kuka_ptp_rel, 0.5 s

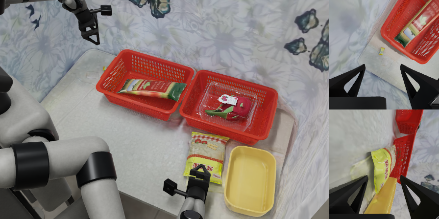R joints 25 73 -4 -109 -49 -17 13, 390 -285 47, 77 48 -42, 35 23 91, 80. L joints -73 54 -79 -63 54 35 -43, 487 395 203, 23 -21 -95, -55 -84 5, 89. Camera -68 -577 1101, 43 44 -79, 72 -69 0

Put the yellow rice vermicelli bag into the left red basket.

R: PTP_REL {A1 0.56, A2 -6.25, A3 4.44, A4 0.52, A5 -2.75, A6 -3.63, A7 -4.79}
R: GRIP(79.9)
